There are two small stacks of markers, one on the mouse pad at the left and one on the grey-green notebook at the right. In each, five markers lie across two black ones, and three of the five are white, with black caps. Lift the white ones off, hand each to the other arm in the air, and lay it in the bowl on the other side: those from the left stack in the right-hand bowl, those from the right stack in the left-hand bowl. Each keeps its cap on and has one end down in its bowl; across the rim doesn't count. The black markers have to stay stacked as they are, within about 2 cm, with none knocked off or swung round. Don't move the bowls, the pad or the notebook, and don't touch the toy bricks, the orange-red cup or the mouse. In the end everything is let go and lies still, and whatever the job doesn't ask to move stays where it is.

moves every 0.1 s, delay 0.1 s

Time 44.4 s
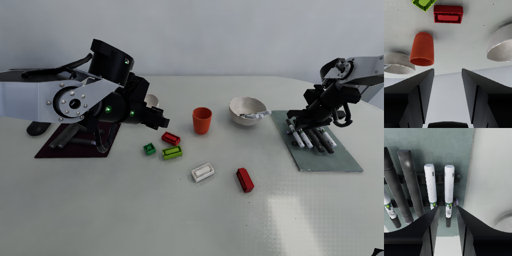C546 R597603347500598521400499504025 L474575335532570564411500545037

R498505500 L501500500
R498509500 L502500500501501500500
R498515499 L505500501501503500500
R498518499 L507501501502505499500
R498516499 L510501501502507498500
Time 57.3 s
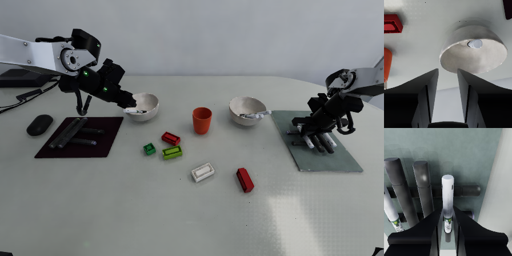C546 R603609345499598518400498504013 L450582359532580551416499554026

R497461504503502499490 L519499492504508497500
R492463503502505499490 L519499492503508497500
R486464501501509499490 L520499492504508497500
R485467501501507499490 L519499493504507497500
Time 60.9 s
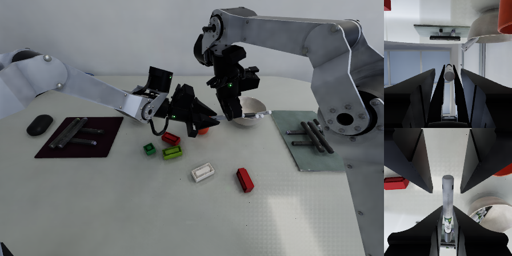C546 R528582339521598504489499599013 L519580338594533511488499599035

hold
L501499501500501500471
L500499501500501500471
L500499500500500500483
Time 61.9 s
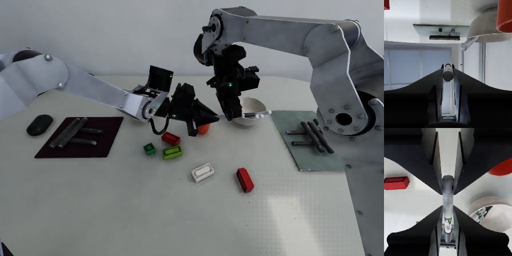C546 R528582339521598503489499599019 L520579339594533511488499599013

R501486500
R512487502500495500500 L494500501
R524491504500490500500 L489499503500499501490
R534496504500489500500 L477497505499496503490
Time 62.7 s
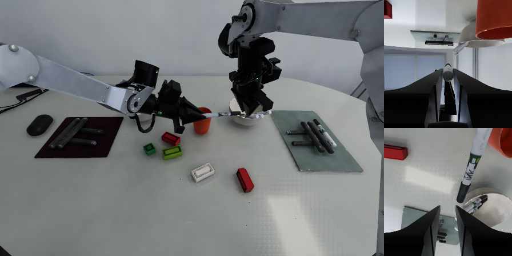C546 R542578341519598507466499594023 L508579341591539516483500598013

R537504501500488499500 L461493510499492505490
R537504502500488499500 L462493510499492505490
R537504502500489500500 L462493510500493505490
R537504502501489500500 L461494510499493505490
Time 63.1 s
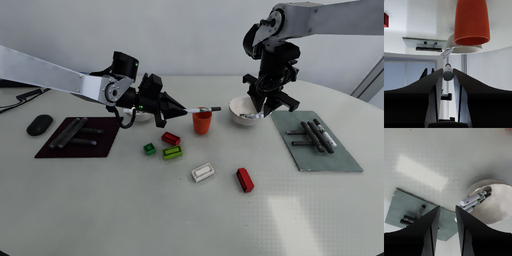C546 R556580342518598511449500586023 L494577345586546523474500597013

R537504501501489500500 L461494511499492504490
R536504501500489500500 L461493512499492504490
R536505501500489500500 L462492512499493505490
R536505502500488500500 L462492513499493505490
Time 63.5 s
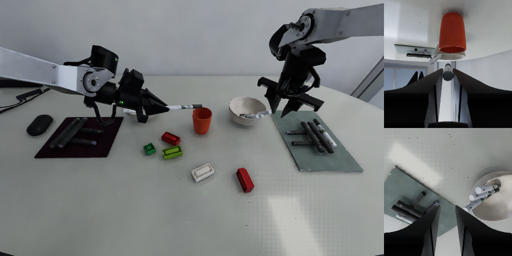C546 R569581343516598514434500575023 L480577348580552529466500594013

R536505501500488501500 L462492513499492505490
R535505501501489501500 L461492513499492505490
R536505501501489500500 L461492512498493505490
R535505501500489500500 L461492513498493504490
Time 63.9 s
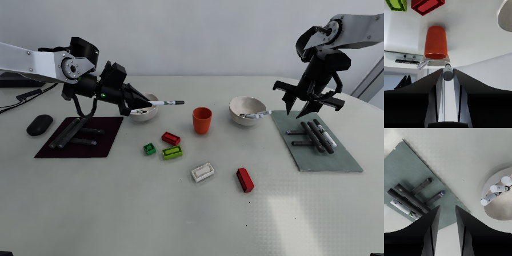C546 R582583344512598516421500561023 L466575352573558535457500590013

R536505502500489500500 L461493514498492504490
R536506503500489500500 L461495514498492505490
R536508503500489500500 L462495514498492505490
R535508503500488500500 L462494514498492505490
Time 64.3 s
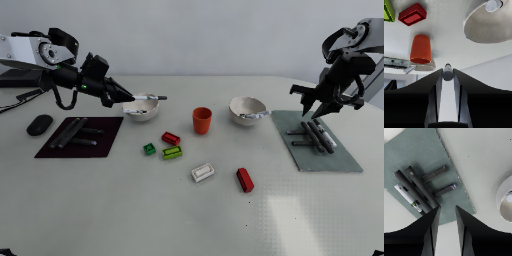C546 R595585344509598518411500546023 L452573357566564539449500586013

R535509503500488500500 L462495514497493505490
R535510504501489500500 L462498514496491506490
R535512504500489500500 L462501515496489506490
R535514503500489500500 L469509514494487507490
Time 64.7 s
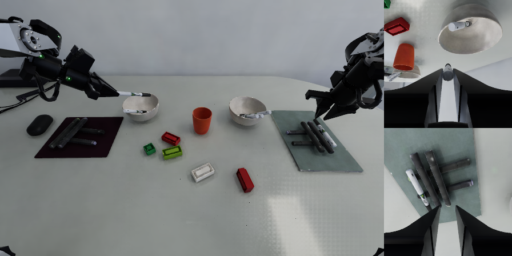C546 R607588346505598520404500528023 L438573362556571543440499580013

R534516503500489500500 L476516513492485509490
R532519502500489500500 L489524510491485509490
R527520502500491501500 L500525508491487507490
R518516501500495501500 L505518505494492505490
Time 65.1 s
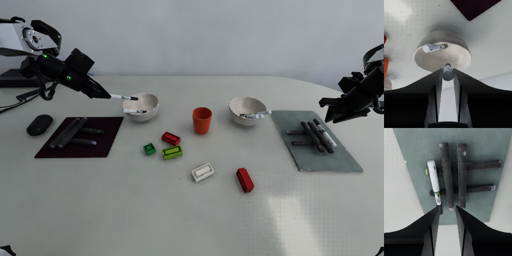C546 R619593346502598520401499512023 L429579366538581545424499565013

R512515501500497500500 L506516503496494504490
R508514501500497500500 L506515504496494503490
R507514501500497500500 L507514503496495503490
R506513500500497500500 L506514502496496502490
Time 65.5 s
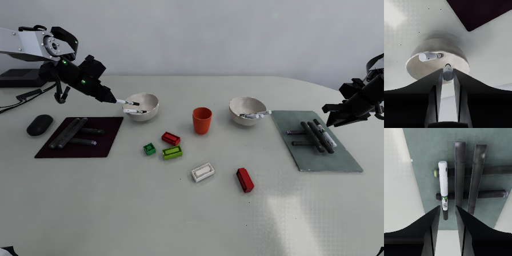C546 R623598347500598520400499506023 L431586367529586542418499557013

R506511499 L505510502498496502490
R504508499 L503506502499497501490
R503508498 L504505502499498501490
R501509498499499500500 L503507501498498501490
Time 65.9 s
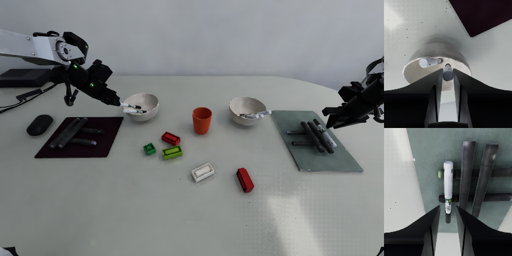C546 R625601348500598521400499504023 L432589368525588541415499553013

R501510498 L504508501498498501490
R501509498 L503507502498497501490
R501507498 L502504502
R501504498 L501501501
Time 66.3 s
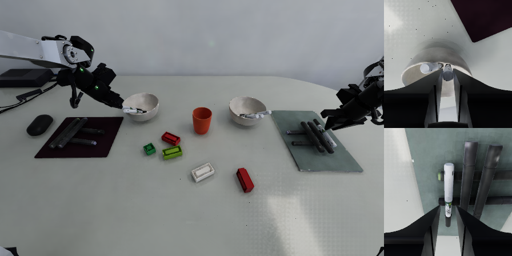C546 R625603348500598521400499504023 L433592368523589539414500550013

R501503498
R501503498
R501503498
R501502498
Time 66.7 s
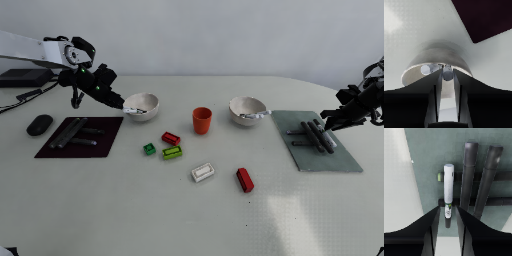C546 R625604348500598521400499503023 L433592368522589539414500550013

hold
hold
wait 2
R499509500 L500500501500500500514
R499518499 L500500501500500500514
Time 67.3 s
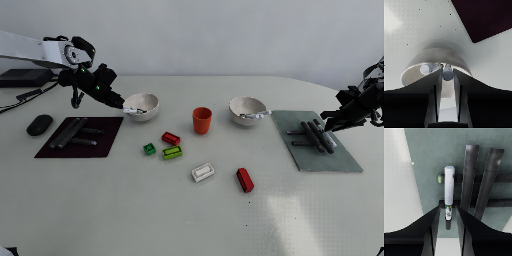C546 R625604347500598521400499503023 L433592368522589539413500550014

R498519498 L500500500500500500511
R498516497
R499507499500500500493 L500497498
R499502500500500500493 L499492497
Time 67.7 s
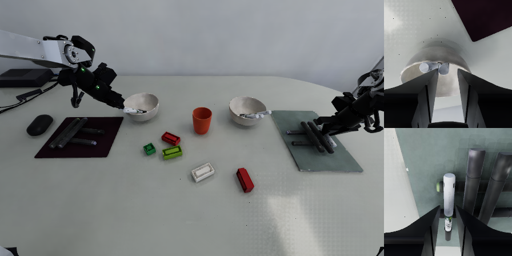C546 R625610347500598520400499503022 L433592368522589540413499550026

R499500500500500500485 L501481494501502500500
R499499501500500500488 L503471491502503499500
R499499501500500500493 L511472490504505498500
R499499501500500500494 L519479490506507497500
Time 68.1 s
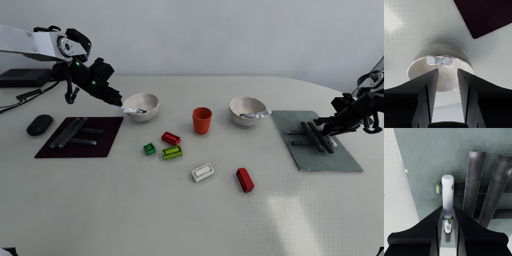C546 R625611347500598520400499503013 L434585366523589540414499552026

R500491500500500500494 L526488488506509496500
R500483500 L528495487505509496500
R498471500 L525499488504508496500
R497459503502502499490 L523500490504508497500
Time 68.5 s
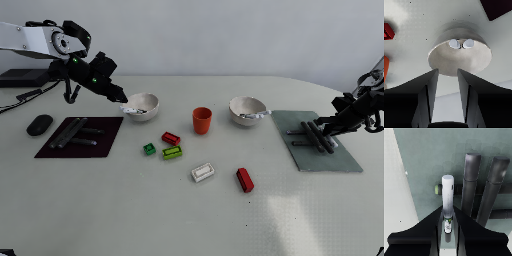C546 R624610346499598519400498503013 L442581363531584544419499559026

R497458504502502499490 L519500492503507497500
R490460504502505499490 L520500492503507497500
R483462502501508499490 L521500492504507497500
R481467501501506499490 L519500492503506497500
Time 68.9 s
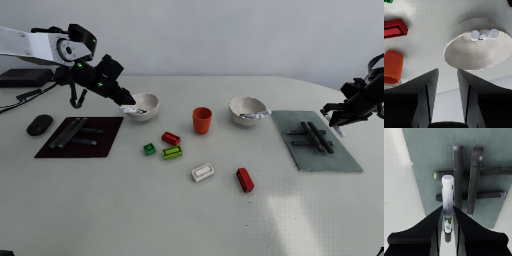C546 R623597346500598519400498508013 L449580360538581545425499566026

R477471501502508499490 L522501491503507496500
R473475499501512499490 L525500490504508495500
R465480497501513499490 L528501488505510495505
R461484496501513499490 L528501488505510495505
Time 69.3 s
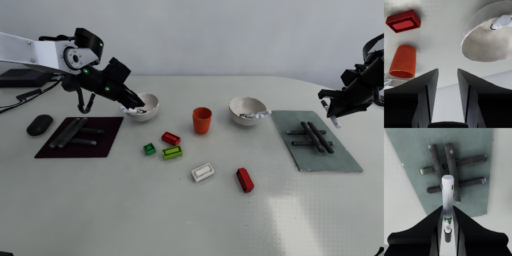C546 R613586346504598520403498525013 L459580357548575545432499573027

R461490495500514499490 L528501489504509495500
R461493496500514499490 L529501489504509495500
R460496496500514500490 L529501488504509494500
R460497496500514500490 L529501488503510494500
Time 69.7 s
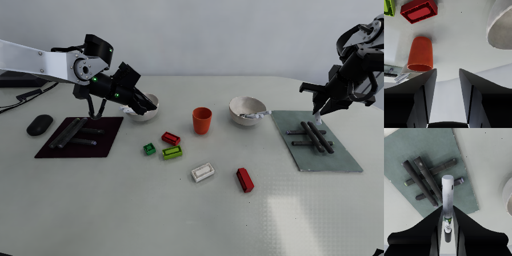C546 R598583345508598519411499546013 L470580354559568544441499581030

R461497495500514499490 L528501488503509494500
R461498495500514499490 L528501490503509494500
R461498495500514500490 L528502488503509494500
R461498495500514500490 L528503489502509494500
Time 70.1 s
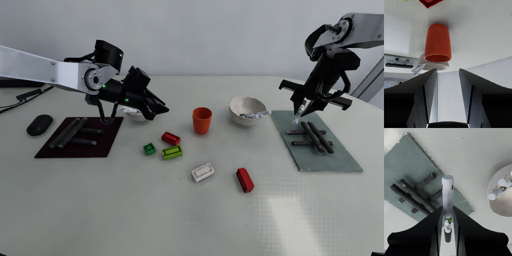C546 R583583344512598517424499565013 L481579350569560540451498587030

R462497495500514499490 L528503488502509494500
R461498496499513499490 L528503489502509494500
R461498498500513499490 L528503488502510494505
R461499498500514499490 L528504489501510494505
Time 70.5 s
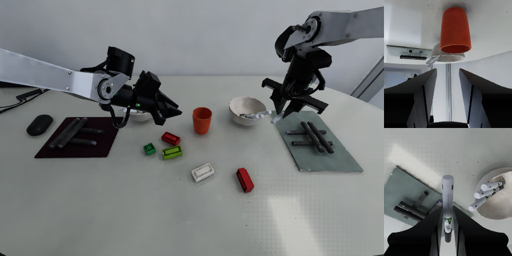C546 R568582342516598513440499580013 L491578347578552533462498592031

R461499497500514500490 L528504489501509494500
R461499498500514500490 L528503490501509494500
R461499498500514499490 L529502490502509493500
R461499498499514499490 L528503490501508494500
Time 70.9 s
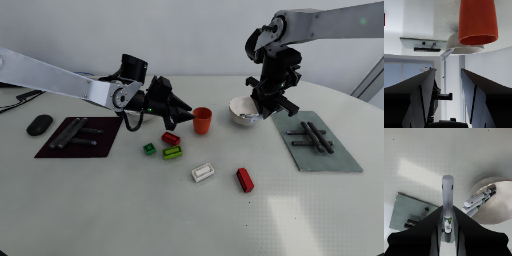C546 R554582341518598510460499591013 L502579343586545524473499596035

R461499498499513500490 L528503491501508494500
R465499499500511500490 L526502493501508495500
R475500500500507500490 L519502496500506496500
R479500499500505500490 L514502497500504497500
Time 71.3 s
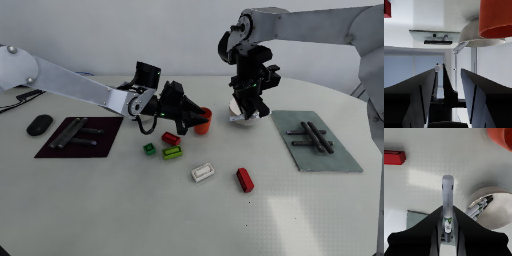C546 R540582340520598506477499597013 L512579339591538516483499598035

R482500499500506500490 L512501499500503498500
R482499499500505500490 L512501498500503498500
R484499499500504500490 L510501498
R488500499 L508501498500502499500
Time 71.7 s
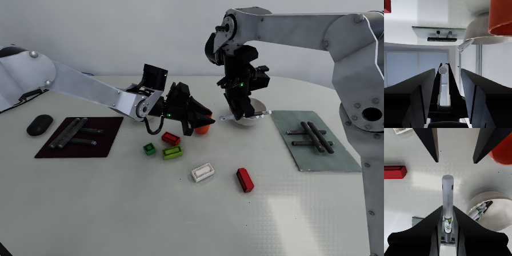C546 R534582339521598504484499599013 L516579339593535513486500599035

R491500499500502500490 L505501499
R492500499 L505500500
R491499499500502501490 L504500500500501499500
R491499499 L505500499
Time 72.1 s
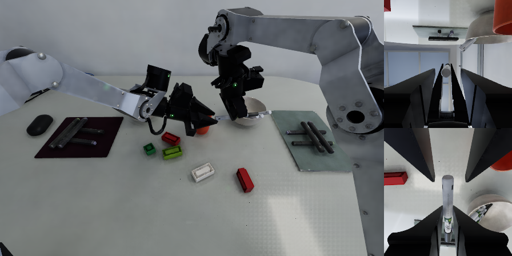C546 R531582339521598504487499599013 L518580339593534512487500599035

R491499498500502500490 L505501499500502499500
R494499499 L504501499
R496500499
hold
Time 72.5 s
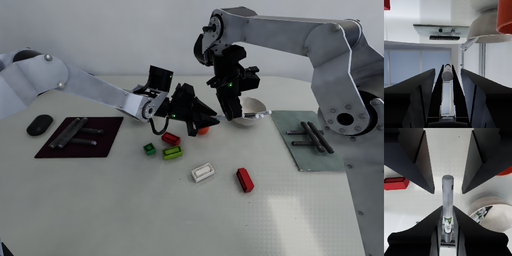C546 R528582339521598503489499599013 L519580339594534511488500599035

hold
hold
L500500500500500500471
L500500500500500500471
